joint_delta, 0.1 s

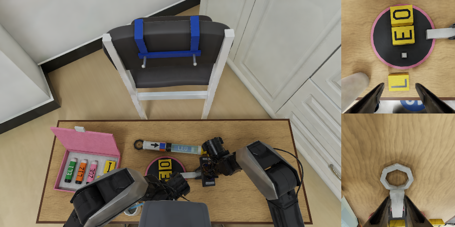R joints 27 133 -67 -3 16 112, 320 -85 313, -3 45 -89, -100 -7 0, 22. L joints -55 130 -67 17 14 -53, 206 50 355, -1 0 -100, 1 -100 0, 60. Camera 160 -1 1276, 41 3 -91, 2 -100 -2

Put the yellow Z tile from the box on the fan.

R498508501494495502487 L550498424567490600499
